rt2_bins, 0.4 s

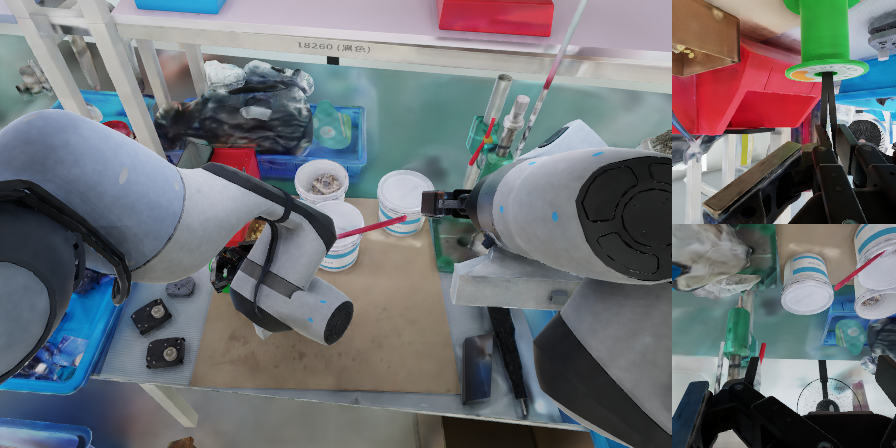R 442 -182 385, 68 -1 -73, 1 100 0, 88. L 531 234 125, 60 70 -38, -76 65 1, 13. Camera 53 -11 811, 63 2 -77, 3 -100 0

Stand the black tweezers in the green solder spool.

0 128 128 128 128 128 128 0 128 128 120 128 128 128 254
